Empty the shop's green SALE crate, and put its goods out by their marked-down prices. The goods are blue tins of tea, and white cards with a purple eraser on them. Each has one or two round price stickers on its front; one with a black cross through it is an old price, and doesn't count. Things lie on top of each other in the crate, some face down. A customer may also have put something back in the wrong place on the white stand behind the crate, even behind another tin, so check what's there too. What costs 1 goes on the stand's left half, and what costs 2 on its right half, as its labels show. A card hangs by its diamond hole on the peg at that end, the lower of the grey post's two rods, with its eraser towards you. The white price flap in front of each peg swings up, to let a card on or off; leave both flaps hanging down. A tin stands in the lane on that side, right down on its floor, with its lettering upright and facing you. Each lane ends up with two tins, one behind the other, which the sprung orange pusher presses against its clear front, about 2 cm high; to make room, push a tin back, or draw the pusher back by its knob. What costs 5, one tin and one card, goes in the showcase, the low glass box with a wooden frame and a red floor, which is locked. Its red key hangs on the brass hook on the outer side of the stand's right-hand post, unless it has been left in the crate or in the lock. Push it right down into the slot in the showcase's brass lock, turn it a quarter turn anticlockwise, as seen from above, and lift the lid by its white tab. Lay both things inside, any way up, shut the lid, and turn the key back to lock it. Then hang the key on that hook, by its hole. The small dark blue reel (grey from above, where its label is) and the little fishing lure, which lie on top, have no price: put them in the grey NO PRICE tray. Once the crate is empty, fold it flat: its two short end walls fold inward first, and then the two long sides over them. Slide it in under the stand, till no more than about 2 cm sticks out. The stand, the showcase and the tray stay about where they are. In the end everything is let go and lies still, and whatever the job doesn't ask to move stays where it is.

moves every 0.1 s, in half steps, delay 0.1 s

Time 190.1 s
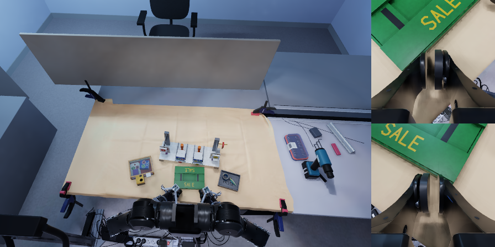C556 R528810341461558572588501547008e585758273 L496810341561558554567498426007e421762288

R508496573504508498500e480520535 L506496579504506501500
R507496572504506498500e478520534 L506496579
R506496569503506500500 L503496579503504500500
R507494572503508500500 L504496578503504500500
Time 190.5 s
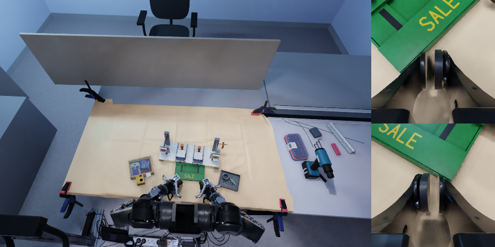C556 R529810353464558574590500543008e582761280 L497810355563558551564499423007e424764298

R507496572501508498500 L504496578503504500500
R505494573503506500500 L507494577503504500500
R506494569503506500500 L507494575502504501500
R507494565503506500500 L508494570503504500500
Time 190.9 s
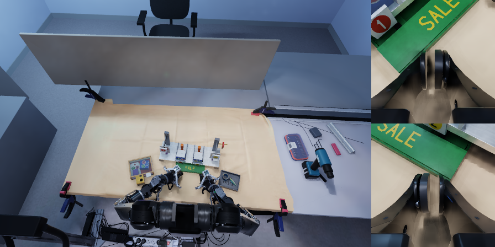C556 R530810365468558575592500539008e578764287 L498810368566558548560498420007e428764307

R504494549 L501494560
R504494537501504498500 L503496538
R502496520 L503496515
R501494508 L502496504
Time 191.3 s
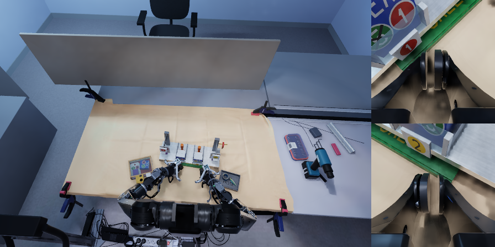C556 R531810372470557576593500537008e576765292 L498810377565558548559500420007e431764313

R503488487 L501490483
R502482471 L498484468
R503490477 L497492472
R507502488 L490506484
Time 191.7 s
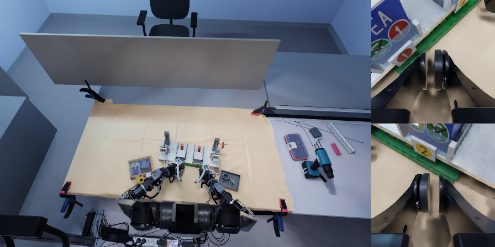C556 R529807370469556577593501537008e577765291 L501806375567556549559500419007e431764312

R507502498 L492506494
R507502498 L494506498
R507502498 L495504496
R506502499 L495504496
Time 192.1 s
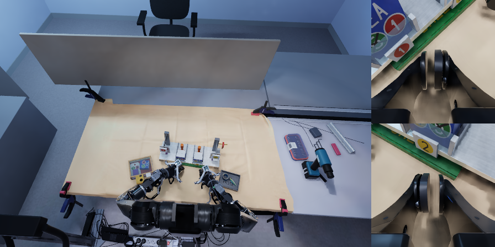C556 R530807370469557577593501537008e577764290 L500806374567557548559500419007e430764311

R504502501 L494504498
hold
hold
hold
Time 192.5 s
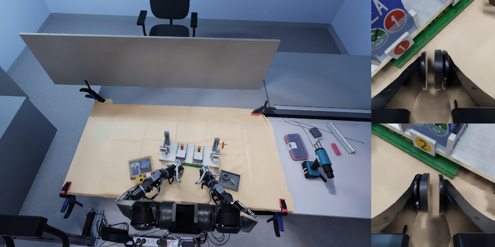C556 R530807370470557577593500536008e577764290 L499807374566557548559500419007e429764311

hold
R505490494500500500540 L495492493499502502540
R510482485500500500540 L488482486499502502540
R523460462500498500538 L472458470500500500538
R536446445500500500519 L457444455500500500519
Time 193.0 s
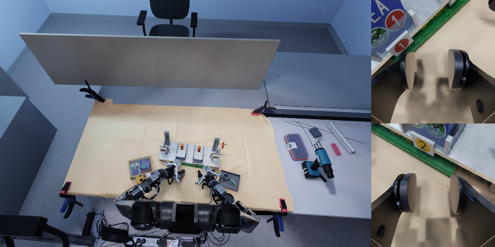C556 R531804368470557577593500537046e580762288 L498804371566558548559499419046e427762310

R544440438498500499507 L448438446502500501508
R542442434 L444440445
R531456451 L458458456
R522474466 L468476472
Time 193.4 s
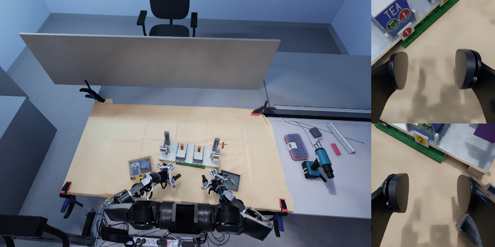C556 R539792357470556577593500537058e590754281 L490792362567557548559499419060e416756303

R511490483 L484490488
R503498492 L495496496
hold
hold
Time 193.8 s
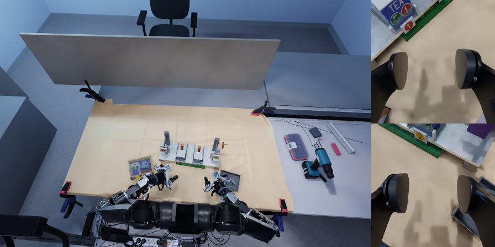C556 R541790354470557576593499537058e593751278 L487790359566558548559500419060e413752301

hold
hold
hold
hold
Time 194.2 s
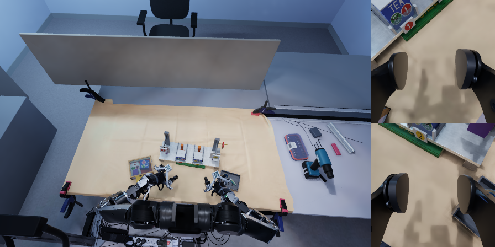C556 R541790354470557576593499537058e593751278 L487790359566558548559500419060e413752301

hold
hold
hold
hold
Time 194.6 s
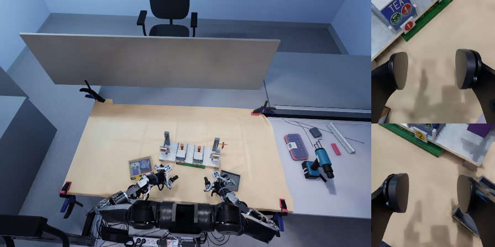C556 R541790354470557576593500537058e593751278 L487790359566558548559500419060e413752301

hold
hold
hold
hold
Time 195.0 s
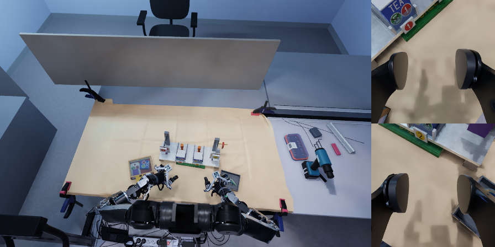C556 R541790354470557576593500537058e593751278 L487790359566558548559500419060e413752301

done
